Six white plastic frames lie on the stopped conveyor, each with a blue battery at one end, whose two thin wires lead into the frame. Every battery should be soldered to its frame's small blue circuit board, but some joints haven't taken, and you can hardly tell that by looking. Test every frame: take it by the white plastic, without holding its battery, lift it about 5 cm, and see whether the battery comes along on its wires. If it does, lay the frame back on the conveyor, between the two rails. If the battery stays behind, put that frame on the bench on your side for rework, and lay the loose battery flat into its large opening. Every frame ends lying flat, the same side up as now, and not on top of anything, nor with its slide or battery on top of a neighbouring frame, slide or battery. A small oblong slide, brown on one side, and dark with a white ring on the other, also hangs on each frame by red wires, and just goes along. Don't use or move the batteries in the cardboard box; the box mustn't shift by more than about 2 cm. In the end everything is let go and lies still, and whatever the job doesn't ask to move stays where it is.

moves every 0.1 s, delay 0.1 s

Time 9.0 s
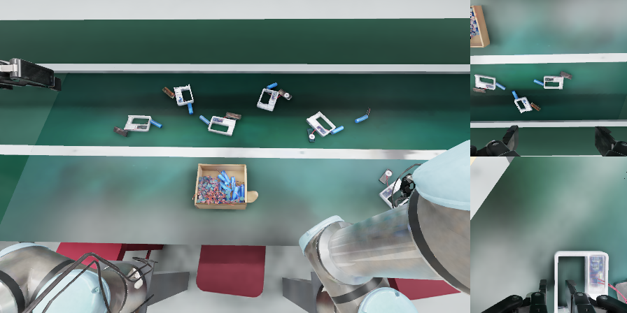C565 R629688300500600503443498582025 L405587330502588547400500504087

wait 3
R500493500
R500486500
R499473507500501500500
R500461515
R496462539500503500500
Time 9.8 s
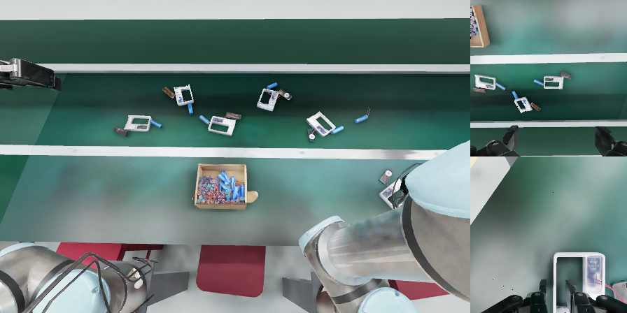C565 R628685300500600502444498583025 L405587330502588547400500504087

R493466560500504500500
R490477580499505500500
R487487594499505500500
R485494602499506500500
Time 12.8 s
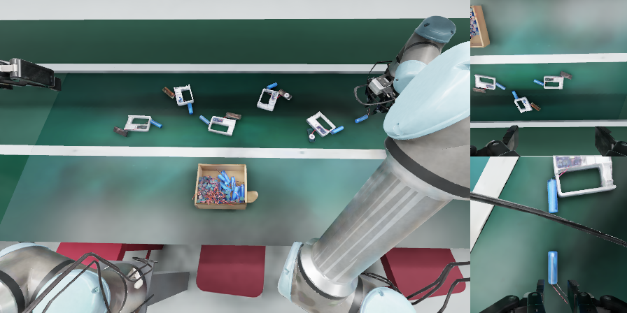C565 R616679380500600500456500590031 L405587330502588547400500504087

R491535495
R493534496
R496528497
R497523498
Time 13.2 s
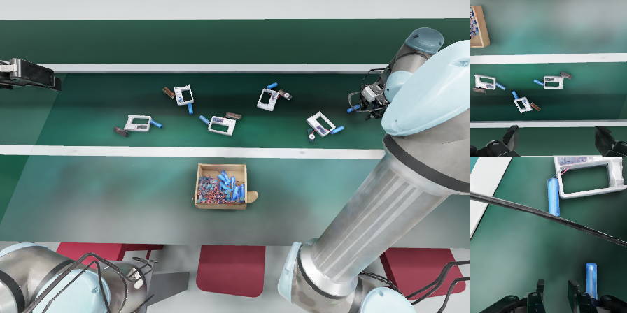C565 R614687379500600500456500590031 L405587330502588547400500504087

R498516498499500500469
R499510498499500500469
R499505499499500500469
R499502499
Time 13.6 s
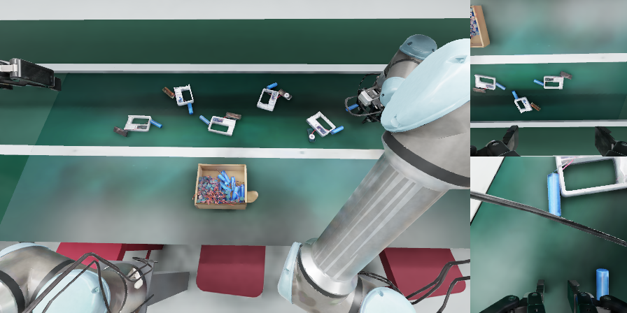C565 R613691379500600500456500590018 L405587330502588547400500504087

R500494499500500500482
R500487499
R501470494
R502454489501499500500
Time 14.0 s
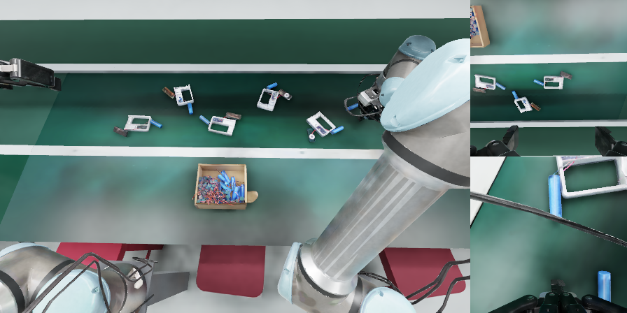C565 R613690379500600499456500590000 L405587330502588547400500504087

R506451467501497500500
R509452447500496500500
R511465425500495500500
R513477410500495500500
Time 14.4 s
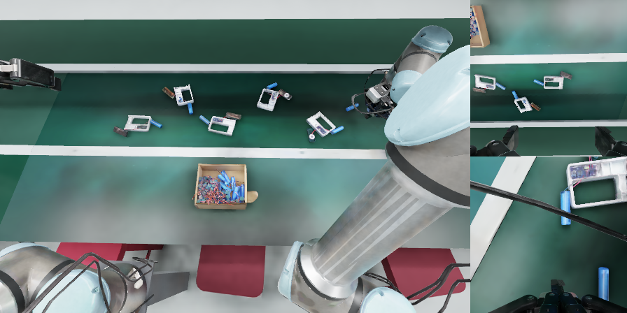C565 R614678370500600500454500589000 L405587330502588547400500504087

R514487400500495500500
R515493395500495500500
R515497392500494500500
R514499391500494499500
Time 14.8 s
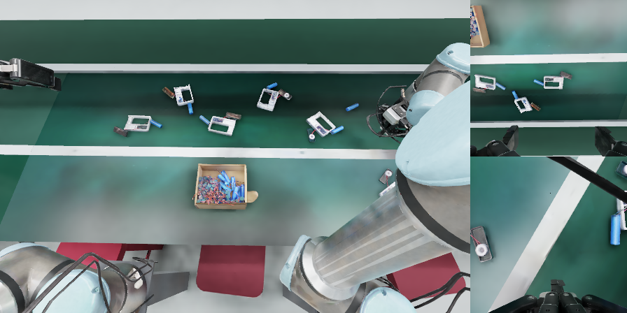C565 R618675347499600499450500587000 L405587330502588547400500504087

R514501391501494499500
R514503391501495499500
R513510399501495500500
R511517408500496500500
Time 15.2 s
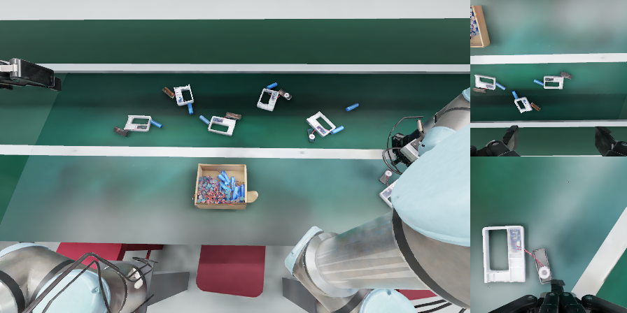C565 R622675324500600500446500584000 L405587330502588547400500504087

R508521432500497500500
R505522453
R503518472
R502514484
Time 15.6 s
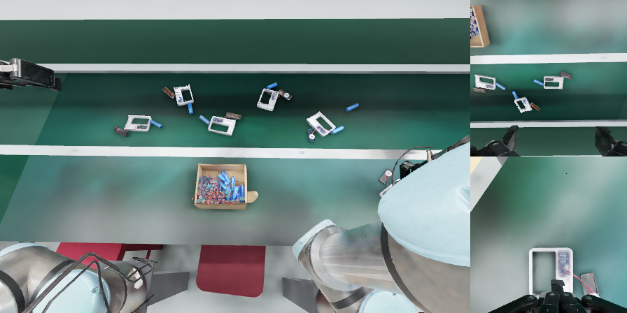C565 R624680306500600500444500583000 L405587330502588547400500504087

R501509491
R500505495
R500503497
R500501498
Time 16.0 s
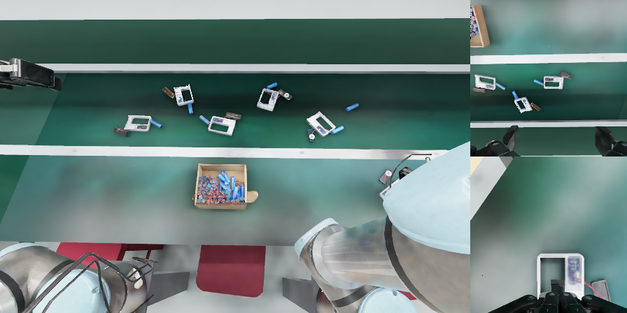C565 R624682303500600500444500583000 L405587330502588547400500504087

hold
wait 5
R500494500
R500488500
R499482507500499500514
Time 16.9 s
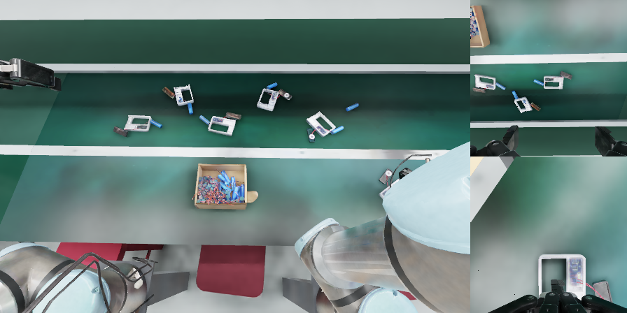C565 R624682303500600500444500583000 L405587330502588547400500504087

R499478514
R497481536500500500506
R494484555500501500506
R491491575
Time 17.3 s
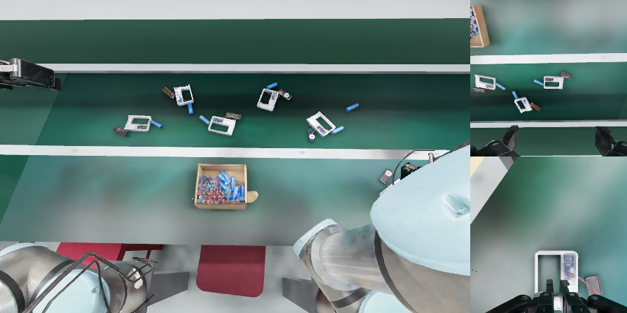C565 R624677307500600500444500583014 L405587330502588547400500504087

R489496589500502500500
R487500598500503500507
R486503604500503500508
R485504606500503500513
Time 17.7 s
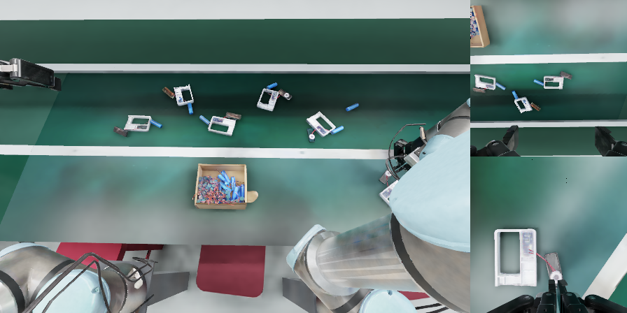C565 R622676328500600500445500584006 L405587330502588547400500504087

R484505607500503500513
R484505608500503500511
R484505608500503500509
R484506608500503500510
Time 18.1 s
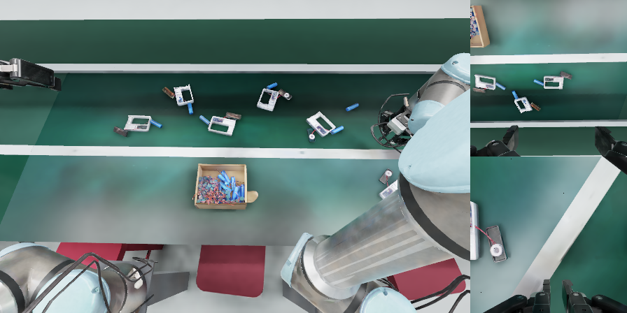C565 R619677351500600500447500585018 L405587330502588547400500504087

R484506608500503500509
R485506601500503500508
R486505594500502500507
R489504574500502500505
